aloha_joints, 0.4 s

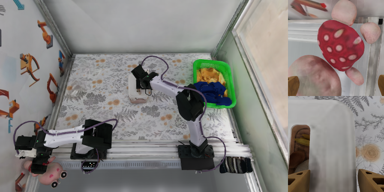R joints 42 119 94 -38 19 34, 408 -13 93, 52 5 -85, 5 -100 -2, 53. L joints 92 49 31 -44 -17 2, -51 509 90, -29 43 -86, 96 12 -27, 93. Camera -164 -1 952, 49 -1 -87, -1 -100 1
[1.600, 0.861, 0.537, -0.776, -0.291, 0.043, 1.00, 0.725, 2.071, 1.637, -0.667, 0.326, 0.599, 0.57]

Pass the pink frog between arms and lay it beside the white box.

[1.664, 1.048, 0.451, -0.448, -0.234, 0.138, 1.00, 0.773, 2.078, 1.638, -0.675, 0.354, 0.632, 0.43]
